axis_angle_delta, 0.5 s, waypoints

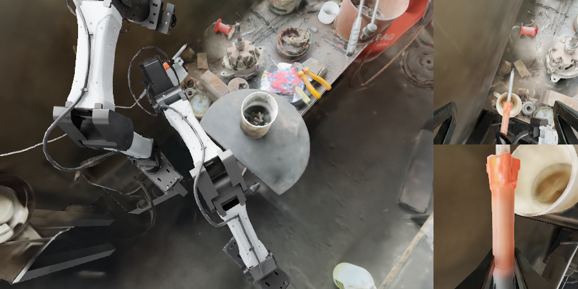R 199 393 118, 22 71 -67, 8 -69 -72, 18. L 290 418 307, 57 20 -80, 33 -94 1, 98. Camera 9 -56 849, 22 20 -96, 67 -74 0

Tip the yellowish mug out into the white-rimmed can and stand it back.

right position: 1.0 -0.4 -2.4; rotation: -0.78 -0.05 -0.62 3.3; gripper: 0.4
left position: 0.0 -0.1 0.0; rotation: 0.17 -0.91 -0.37 0.5; gripper: 9.8
